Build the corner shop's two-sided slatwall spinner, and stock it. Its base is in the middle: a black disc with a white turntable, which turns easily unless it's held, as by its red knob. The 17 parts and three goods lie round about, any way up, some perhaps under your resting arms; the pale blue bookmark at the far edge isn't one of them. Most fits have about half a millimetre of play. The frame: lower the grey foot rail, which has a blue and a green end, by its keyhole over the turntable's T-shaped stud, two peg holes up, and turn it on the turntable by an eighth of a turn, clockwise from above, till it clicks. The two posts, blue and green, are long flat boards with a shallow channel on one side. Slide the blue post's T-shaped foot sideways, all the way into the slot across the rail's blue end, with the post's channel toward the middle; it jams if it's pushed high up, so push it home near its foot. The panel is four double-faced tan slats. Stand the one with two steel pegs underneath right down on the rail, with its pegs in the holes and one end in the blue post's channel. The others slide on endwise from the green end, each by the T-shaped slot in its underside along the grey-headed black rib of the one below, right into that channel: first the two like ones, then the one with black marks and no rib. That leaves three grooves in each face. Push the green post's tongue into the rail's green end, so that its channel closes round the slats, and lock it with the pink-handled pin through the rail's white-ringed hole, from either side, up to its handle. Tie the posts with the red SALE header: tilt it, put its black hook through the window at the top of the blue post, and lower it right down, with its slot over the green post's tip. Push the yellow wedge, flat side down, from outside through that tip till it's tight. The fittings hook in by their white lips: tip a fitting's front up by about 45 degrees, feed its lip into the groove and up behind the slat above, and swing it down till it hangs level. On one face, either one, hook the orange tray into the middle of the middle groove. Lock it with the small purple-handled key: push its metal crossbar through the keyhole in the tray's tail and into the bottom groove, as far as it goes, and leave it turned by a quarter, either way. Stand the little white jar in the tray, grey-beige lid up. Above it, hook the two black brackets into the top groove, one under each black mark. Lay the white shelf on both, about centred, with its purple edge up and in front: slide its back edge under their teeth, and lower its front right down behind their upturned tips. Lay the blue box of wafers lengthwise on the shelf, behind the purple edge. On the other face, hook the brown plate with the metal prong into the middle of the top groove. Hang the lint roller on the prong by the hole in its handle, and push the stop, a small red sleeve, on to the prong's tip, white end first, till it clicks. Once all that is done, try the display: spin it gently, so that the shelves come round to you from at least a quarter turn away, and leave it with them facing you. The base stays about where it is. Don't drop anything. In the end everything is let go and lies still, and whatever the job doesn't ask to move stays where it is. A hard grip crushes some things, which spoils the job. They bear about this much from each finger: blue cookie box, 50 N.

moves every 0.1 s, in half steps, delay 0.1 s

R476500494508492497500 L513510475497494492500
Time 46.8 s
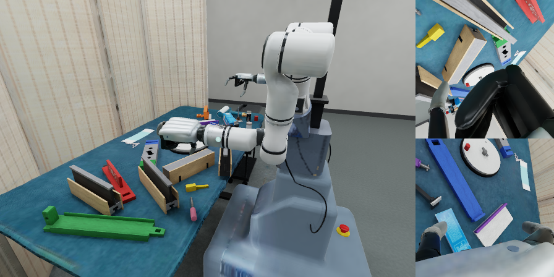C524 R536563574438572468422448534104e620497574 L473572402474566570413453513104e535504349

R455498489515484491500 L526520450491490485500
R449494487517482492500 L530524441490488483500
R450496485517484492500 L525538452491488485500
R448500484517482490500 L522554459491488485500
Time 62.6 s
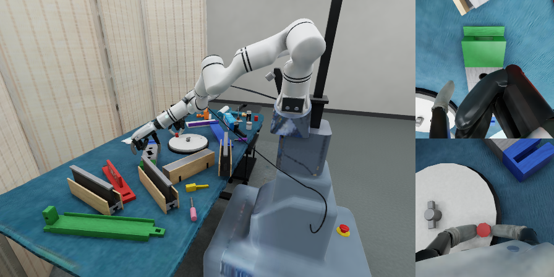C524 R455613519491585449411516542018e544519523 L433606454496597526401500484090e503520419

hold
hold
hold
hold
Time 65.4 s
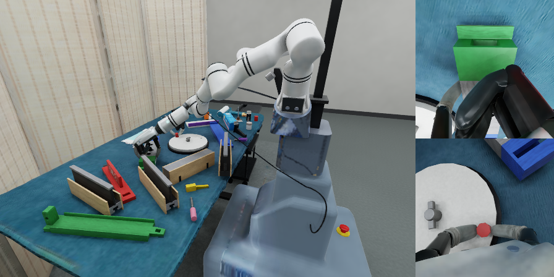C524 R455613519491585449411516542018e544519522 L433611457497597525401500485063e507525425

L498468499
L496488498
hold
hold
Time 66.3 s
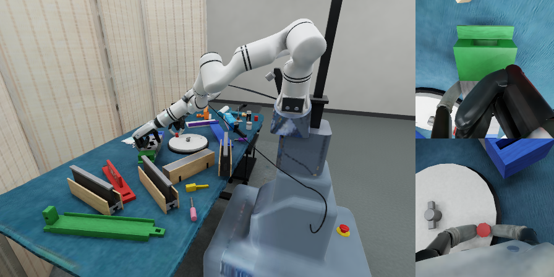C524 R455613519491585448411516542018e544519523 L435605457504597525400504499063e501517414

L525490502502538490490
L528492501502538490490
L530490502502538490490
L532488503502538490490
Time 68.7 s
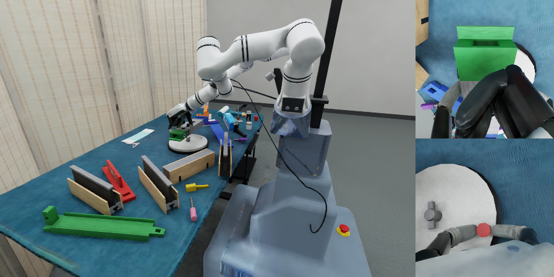C524 R455613519491585448411516542018e544519523 L469594486515596523409504541063e500508417

L498518530499482506490
L500520520501490503490
L499526513501490503490
L502524512499494502490
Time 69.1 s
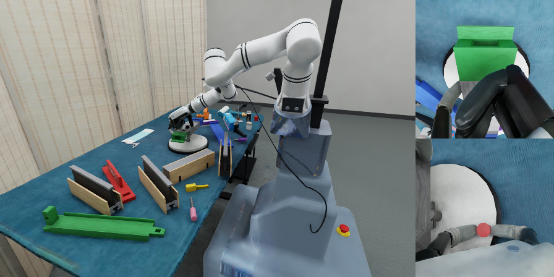C524 R455613519491585448411516542018e544519523 L468598491508597525404501528063e504515429

L503518508
L502516505
L505518504
L503516503
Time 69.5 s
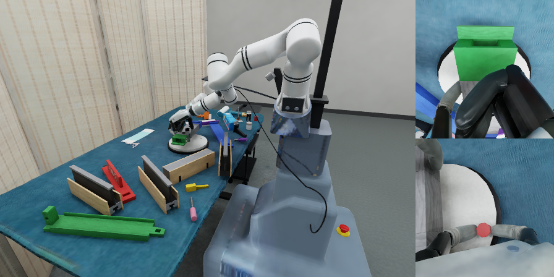C524 R455613519491585448411516542018e544519523 L468602492507597524404500526063e507519432

L502516501
L502516501
L504514502
L504506502
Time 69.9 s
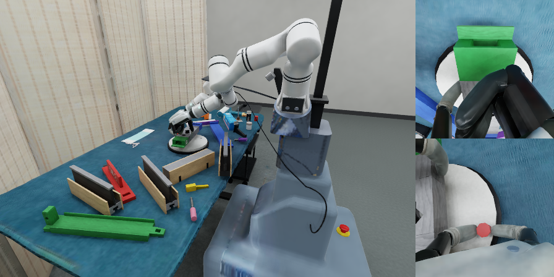C524 R455613519491585448411516542018e544519523 L468605492507597524404500527063e508520432

L504502502
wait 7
L499500502
L500502504502498501490
L500508504
L501514503
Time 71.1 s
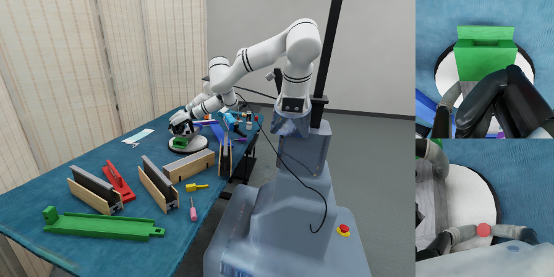C524 R455613519491585448411516542018e544519523 L468606493506597525403500526063e508521433

L501510503
L502506501
L502504501
L503504499
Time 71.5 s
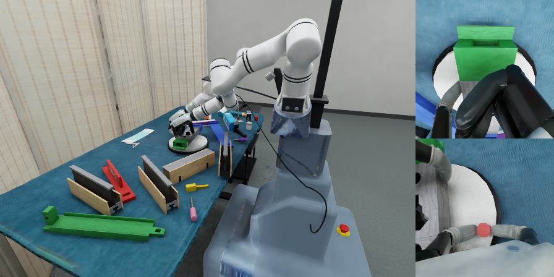C524 R455613519491585448411516542018e544519523 L468607493506597525403499526063e509523433

L501504498
L501504498
L498504499e498490506
L498504499e498490506
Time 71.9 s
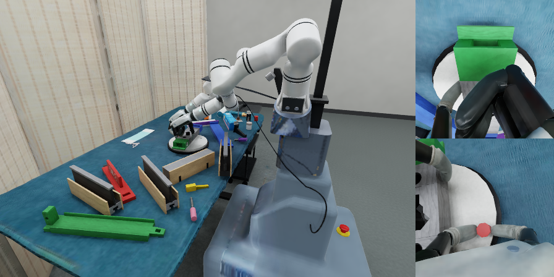C524 R455613519491585448411516542018e544519523 L468608493506597525403499526063e509523433

L497502501
L499502502
L501502503
L501502503
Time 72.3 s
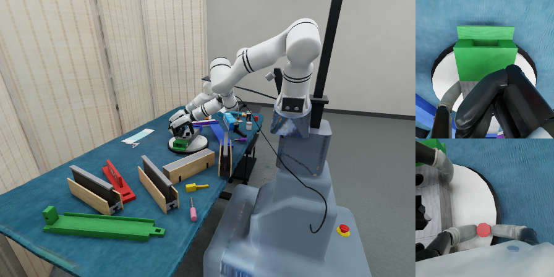C524 R455613519491585448411516542018e544519523 L468608493506597525403500526063e509522434

L501506503
L502510501
L502512501
L500512500
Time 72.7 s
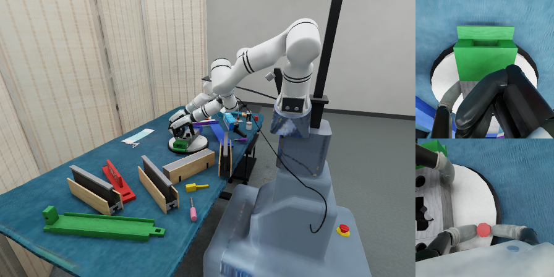C524 R455613519491585448411517542018e544519523 L468610493506597525403499526063e510523435

L500508500e500494504
Le498492504
hold
hold
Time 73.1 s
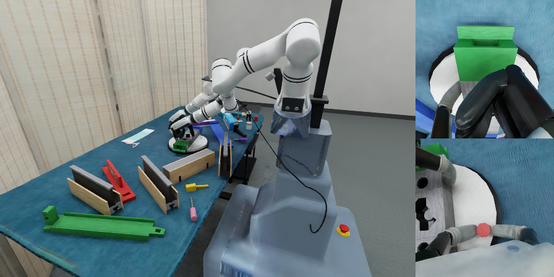C524 R455613519491585448411517542018e544519523 L468611493506597525403499526063e510523435

hold
L497502501501508498490
L496502500501514498490
L495502502500514500490
L495502502498514499490
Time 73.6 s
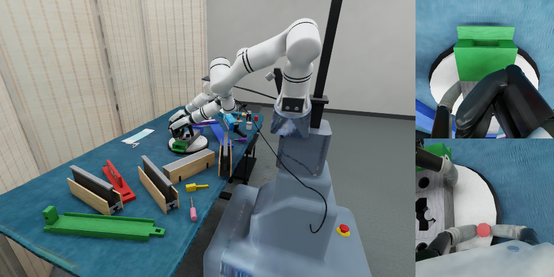C524 R455613519491585448411517543018e544519523 L468611493508596525405499531063e508522433

L495502502500518500490
L492500503500522500490
L492500503500524500490
L492500503500524500490
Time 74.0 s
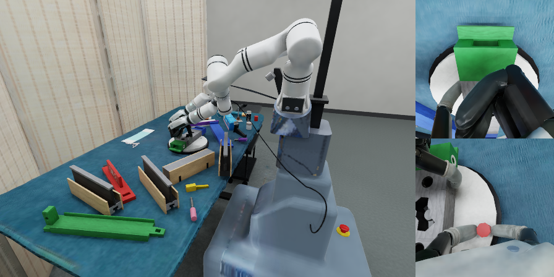C524 R455613519491585448411516543018e544519523 L466611494511597524410499544063e506520429

L491500505500524500490
L493500506500524500490
L493500506500524500490
L493500506500524500490
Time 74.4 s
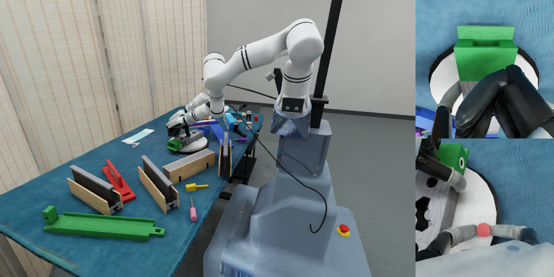C524 R455613519491585448411516543018e544519523 L464611495514597522419499559063e503518424

L493502506498524499490
L493500506498524499490
L495500507501524498490
L496502505501524498490
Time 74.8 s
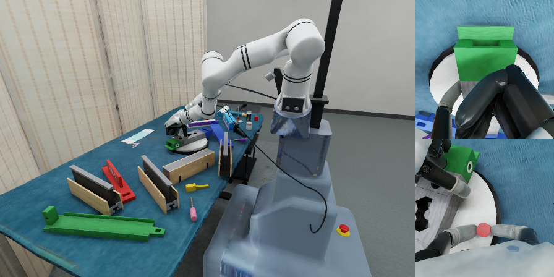C524 R455613519491585448411516543018e544519523 L463611496518597519430499572063e502517420

L495500507500524500490
L495500507498524499490
L498502506498520499490
L498500506500516500490
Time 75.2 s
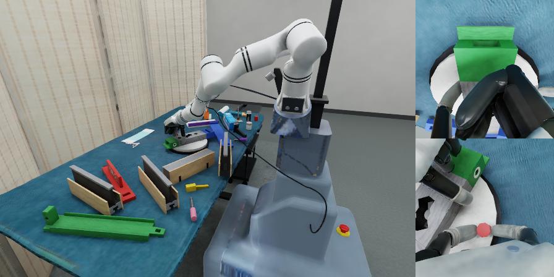C524 R455613519491585448411517542018e544519523 L461611498521597515443499582064e502520414

L498500504500514500490
L498500504500514500490
L501500503501508498490
hold
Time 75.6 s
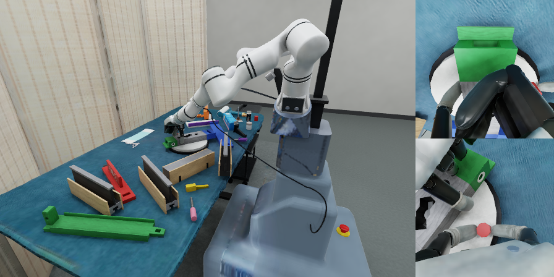C524 R455613519491585448411517542018e544519523 L461611499522597513451499587064e505527410

hold
hold
hold
L502502501500500500524
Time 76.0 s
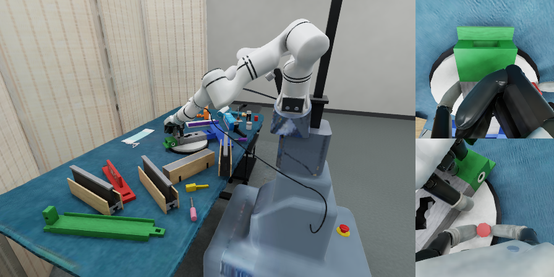C524 R455613519491585448411517542018e544519523 L461611499522597513452499588064e506528410

L500502500500500500524
L500502500500500500518
L500502500500500500506
hold
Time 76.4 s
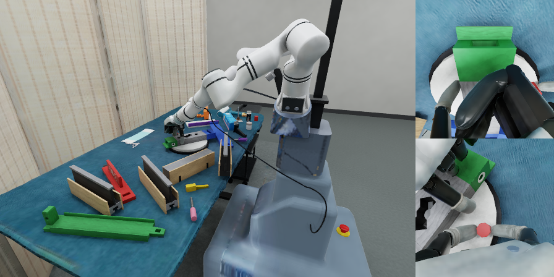C524 R455613519491585448411517542018e544519523 L461611499522597513452499588075e506528410

hold
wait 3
R500500500500500500524
R500500500500500500524
R500500500500500500514
